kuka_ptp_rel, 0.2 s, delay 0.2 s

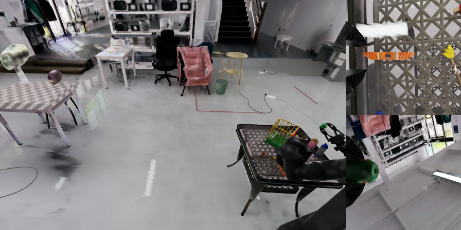R joints 13 -51 38 -132 41 34 -45, 409 -190 268, 90 13 42, -35 -36 86, 35. L joints -55 65 -77 -124 142 53 76, 260 209 57, -1 0 -100, -38 -92 1, 37. Camera -163 1197 1055, 77 -23 -59, -29 -96 0

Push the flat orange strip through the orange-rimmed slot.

R: GRIP(0.0)
L: PTP_REL {A1 1.23, A2 -0.65, A3 -0.40, A4 1.40, A5 -2.84, A6 0.08, A7 -1.96}
L: GRIP(35.7)
